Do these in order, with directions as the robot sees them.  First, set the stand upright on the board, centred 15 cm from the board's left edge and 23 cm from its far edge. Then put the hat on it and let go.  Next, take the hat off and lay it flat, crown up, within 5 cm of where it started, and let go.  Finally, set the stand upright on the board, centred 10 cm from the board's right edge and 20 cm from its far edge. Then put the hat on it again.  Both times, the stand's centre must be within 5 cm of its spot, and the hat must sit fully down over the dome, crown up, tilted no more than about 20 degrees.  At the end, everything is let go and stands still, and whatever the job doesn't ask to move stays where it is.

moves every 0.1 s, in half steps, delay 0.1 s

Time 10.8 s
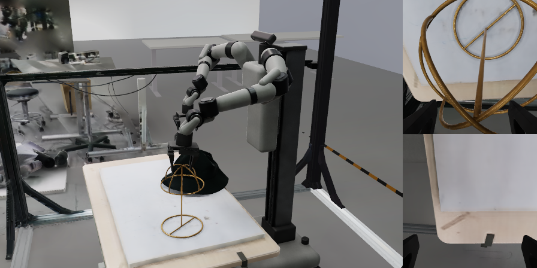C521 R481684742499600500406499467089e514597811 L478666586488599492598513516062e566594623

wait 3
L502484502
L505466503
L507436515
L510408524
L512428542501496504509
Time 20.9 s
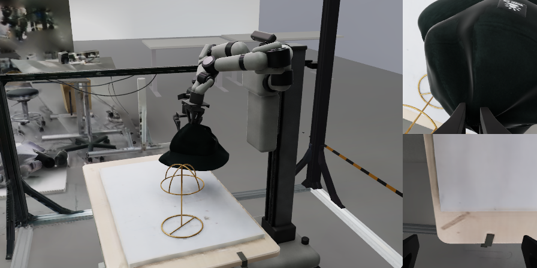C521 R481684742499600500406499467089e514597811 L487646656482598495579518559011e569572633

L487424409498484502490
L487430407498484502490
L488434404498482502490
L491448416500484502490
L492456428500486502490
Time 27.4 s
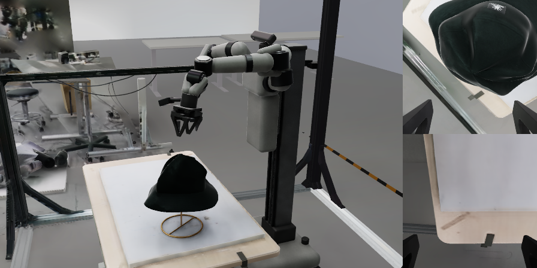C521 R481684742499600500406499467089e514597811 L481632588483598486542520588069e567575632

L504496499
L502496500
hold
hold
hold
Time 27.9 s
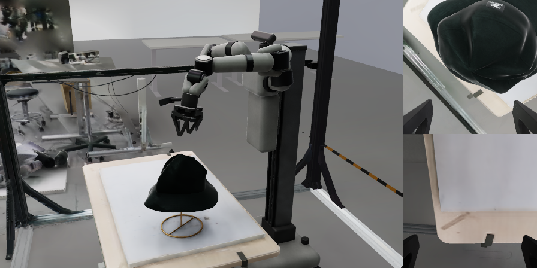C521 R481684742499600500406499467089e514597811 L482632588484598486542520588069e567575631

L498514498
L495528497
L492554494
L490572490
L491550496
L487542497
L482544492
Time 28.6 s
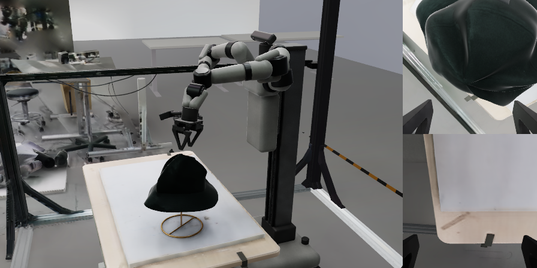C521 R481684742499600500406499467089e514597811 L482644585486598485542519589069e565580629

L484548493
L489548498
L487530497
L487524497
L489514498500502502460
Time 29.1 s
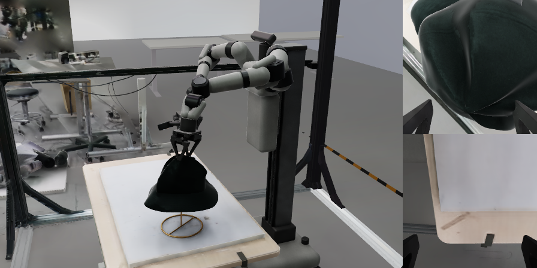C521 R481684742499600500406499467089e514597811 L480653583485598485542520589069e563584628

L492508500502500502460
L492500502500500502460
L492500502500500502465
L492500502500502502481
L492500502500502502487
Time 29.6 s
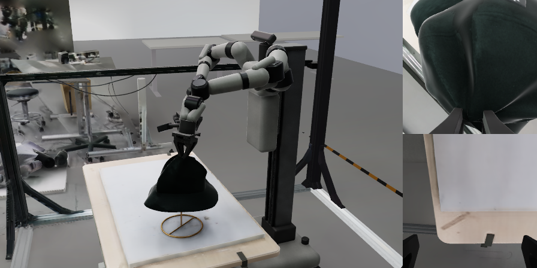C521 R481684742499600500406499467089e514597811 L480654583486598485542520589013e562585628

L494500501500500502490
L496500501500500502490
L498500500500500500490
L498480500
L498462500
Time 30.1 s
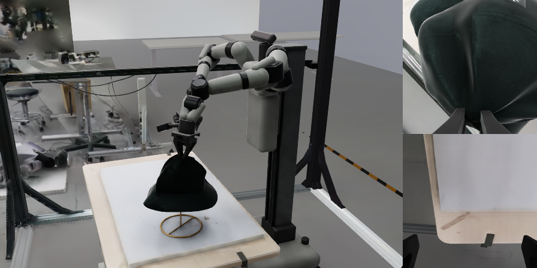C521 R481684742499600500406499467089e514597811 L479654583485598486542519589011e562584629

L500428500
L501400496
L503392495
L505402497
L505430497
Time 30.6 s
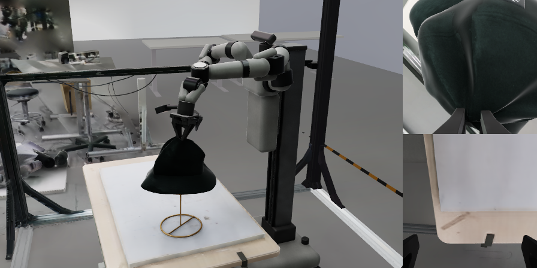C521 R481684742499600500406499467089e514597811 L479633584484598487542519589011e563578631

L503450497
L506476499
L504490499
L506498499
L506500499
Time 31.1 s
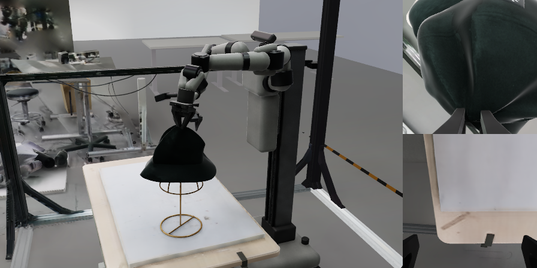C521 R481684742499600500406499467089e514597811 L479627584484598486542519589010e563574633

L505500497
L505500497
L506498499
L503498497
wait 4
L500480502
L501460504
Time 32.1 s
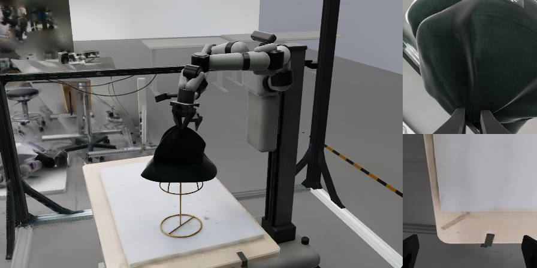C521 R481684742499600500406499467089e514597811 L479627584485598486542519589010e563574633

L501442533500506502491
L503440565500514502491
L505466583500518500491
L506490579500514500491
L512508571502512500491
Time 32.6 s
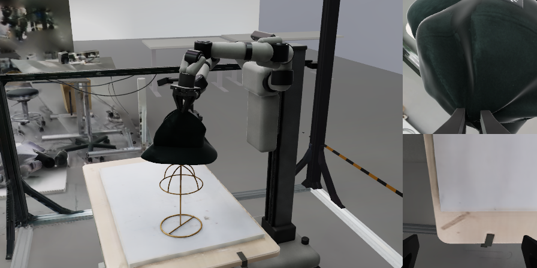C521 R481684742499600500406499467089e514597811 L480616599484598488551519584010e568568636

L508508543500508502491
L506506546500508502491
L507508556498510502491
L507516574500514500491
L505510548500508500491
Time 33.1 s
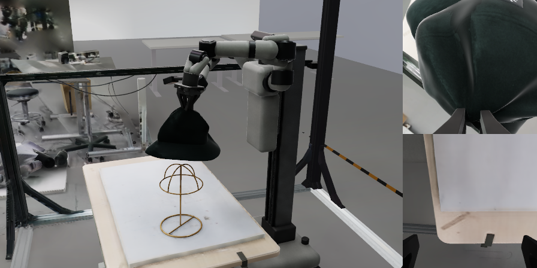C521 R481684742499600500406499467089e514597811 L482619613483598491559518579010e574567636

L505514548500508500491
L508518554498510500491
L509526574500516500491
L505516548500510502491
L505520548500510500491
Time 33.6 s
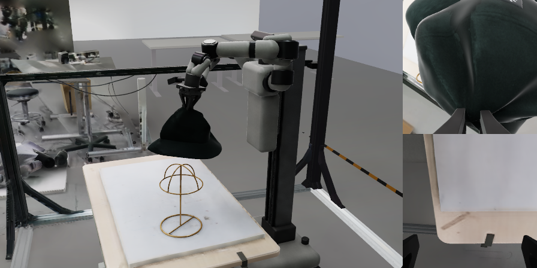C521 R481684742499600500406499467089e514597811 L483623626482598493566517573010e576566636

L507526550500508500491
L510534572502514500491
L507524548500508500491
L506532544502508498491
L505540550500510500491
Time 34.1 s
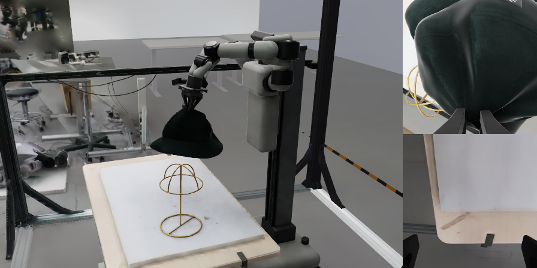C521 R481684742499600500406499467089e514597811 L484627639481598494572518568010e577567635

L509550568502514498491
L508536545502510498491
L507538537502506500491
L505548548500508500491
L510558559502510498491
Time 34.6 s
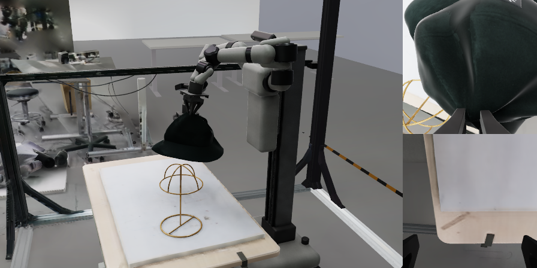C521 R481684742499600500406499467089e514597811 L486636649481598496576518562010e574569634

L504540544502508500491
L507544539502506500491e478528486
L506552542500506500491
L510564553502510498491
L505544540502508498491
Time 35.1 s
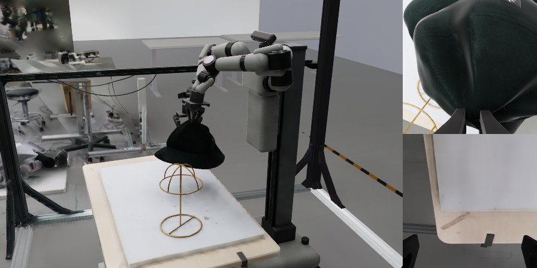C521 R481684742499600500406499467089e514597811 L487648660481598497580517558010e568575631

L507544537502506498491
L507554539500508500491
L512568553502510500491
L511550540503508497491
L508548535502506498491
